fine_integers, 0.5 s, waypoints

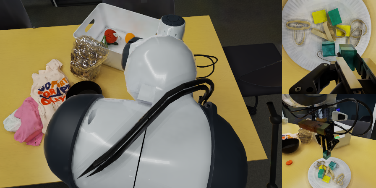R 412 -185 109, -1 0 -100, 21 98 0, 26. Camera -7 -8 820, 47 -9 -88, -19 -98 0
41157,-18492,10875,-3258,-31192,-36,2633

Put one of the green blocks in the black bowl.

41412,105,14000,-10014,-29741,40,0
